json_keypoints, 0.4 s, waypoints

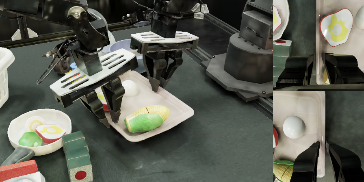R -14 -210 55, -3 19 -98, 20 -96 -19, 9. L -81 -78 53, 3 -23 -97, 21 -95 23, 11. Camera -588 90 446, 78 -34 -53, -40 -92 0
{"right": {"points": [-10.5, -232.8, 173.1, -17.0, -196.6, 58.0, -11.1, -224.2, 52.5]}, "left": {"points": [-85.0, -50.7, 169.5, -78.0, -92.4, 56.2, -84.5, -63.2, 49.2]}}

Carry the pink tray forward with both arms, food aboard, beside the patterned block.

{"right": {"points": [-25.0, -235.4, 215.7, -30.1, -201.3, 100.3, -26.3, -220.5, 96.2]}, "left": {"points": [-88.6, -54.8, 215.3, -83.0, -92.3, 101.1, -87.1, -73.3, 96.4]}}
